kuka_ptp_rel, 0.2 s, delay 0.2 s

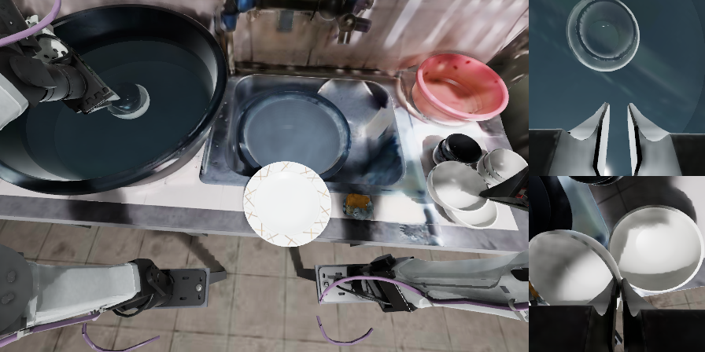R joints -68 95 76 -61 -27 -31, 173 -491 324, 48 2 -88, -48 -83 -29, 4. L joints 19 90 70 -24 5 -16, 408 347 367, 71 16 -68, 44 -86 26, 19. Camera 42 4 752, 39 -2 -92, -2 -100 2

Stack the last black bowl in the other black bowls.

R: PTP_REL {A1 -1.36, A2 2.72, A3 2.85, A4 -0.86, A5 0.02, A6 -1.37}
R: GRIP(0.0)
L: PTP_REL {A1 0.92, A2 2.97, A3 1.96, A4 -0.17, A5 -0.15, A6 0.40}
